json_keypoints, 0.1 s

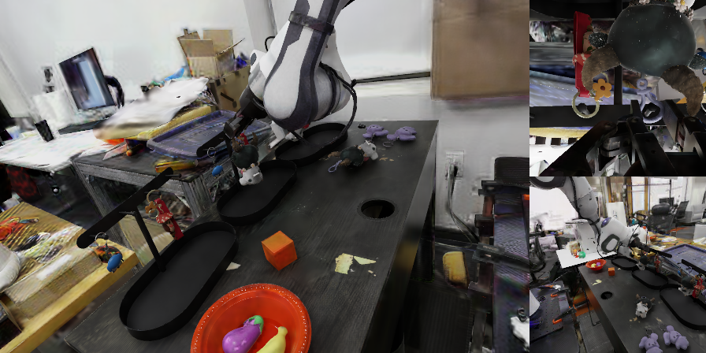R 741 -23 193, 78 -2 -63, 3 100 0, 28. Camera 243 539 449, 54 -70 -46, -84 -50 -22
{"arm": {"points": [647.8, -20.8, 268.3, 740.3, -47.2, 192.7, 741.7, 0.4, 192.7]}}

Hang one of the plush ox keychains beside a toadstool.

{"arm": {"points": [654.0, -19.1, 264.0, 745.8, -32.4, 187.3, 746.5, -12.4, 187.3]}}
